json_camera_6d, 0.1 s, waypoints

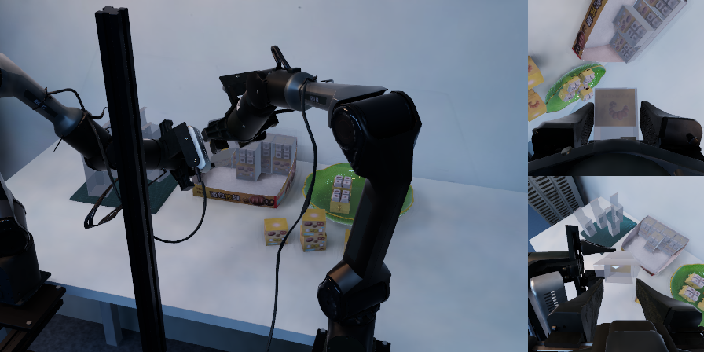R -67 -63 1197, -36 37 86, 86 -22 45, 50. L -120 -41 1257, 65 -1 76, -34 -90 28, 47. Camera 803, 0 -86 -52
{"right": {"position": [-0.067, -0.063, 1.197], "rotation": [-0.359, -0.902, 0.241, 0.863, -0.222, 0.454], "gripper": 0.050}, "left": {"position": [-0.120, -0.041, 1.257], "rotation": [-0.676, 0.443, 0.589, -0.342, -0.896, 0.282], "gripper": 0.047}}

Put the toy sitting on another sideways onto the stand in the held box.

{"right": {"position": [-0.041, -0.049, 1.183], "rotation": [-0.351, -0.908, 0.228, 0.864, -0.220, 0.454], "gripper": 0.062}, "left": {"position": [-0.122, -0.041, 1.259], "rotation": [-0.679, 0.444, 0.585, -0.344, -0.896, 0.281], "gripper": 0.037}}
